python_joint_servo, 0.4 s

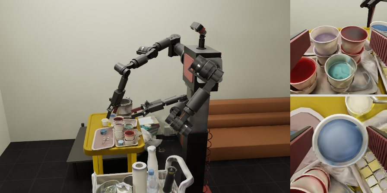R joints -1 108 100 1 -18 68 78, 577 20 100, 33 -16 -93, -52 -85 -4, 69. L joints 52 82 -3 -110 37 113 -101, 433 158 169, 95 -4 -32, -5 -100 -1, 80. Camera 514 1774 883, -10 -93 -34, -99 11 0
right.servo_j([-0.019, 1.879, 1.739, 0.026, -0.322, 1.194, 1.366])
right.gripper.move(0.069)
left.servo_j([0.905, 1.434, -0.051, -1.927, 0.646, 1.979, -1.770])
left.gripper.move(0.080)

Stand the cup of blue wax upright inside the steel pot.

right.servo_j([0.292, 1.818, 1.678, 0.370, -0.154, 1.134, 1.301])
right.gripper.move(0.068)
left.servo_j([0.937, 1.443, -0.105, -1.968, 0.653, 1.973, -1.713])
left.gripper.move(0.079)
